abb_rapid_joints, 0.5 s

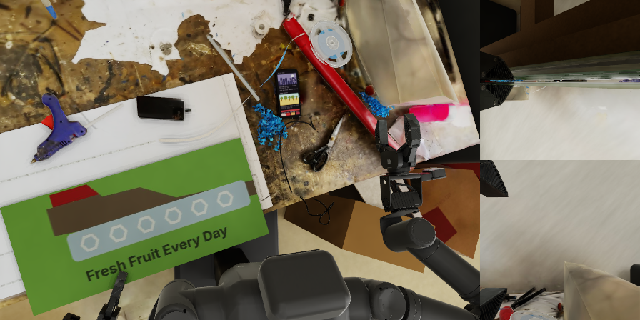R joints 100 -70 -78 -155 -174 -41 22, 459 -350 283, 100 8 1, 1 0 -100, 106. L joints 84 28 22 -87 96 22 -89, -33 405 20, 95 -32 0, 0 0 100, 4. Camera 299 200 1066, 3 -16 -99, 0 -99 16
T_ROB_R: MoveAbsJ [99.7,-69.6,-78.3,-154.6,-173.6,-41.4,21.6], vmax, fine, tool0;
T_ROB_R: g_MoveTo 106.1;
T_ROB_L: MoveAbsJ [84.3,27.6,21.7,-86.6,96.5,22.0,-89.4], vmax, fine, tool0;
T_ROB_L: g_MoveTo 4.2;

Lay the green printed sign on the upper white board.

T_ROB_R: g_MoveTo 106.3;
T_ROB_L: MoveAbsJ [82.8,27.9,21.0,-85.0,96.1,22.1,-89.7], vmax, fine, tool0;
T_ROB_L: g_MoveTo 0.0;
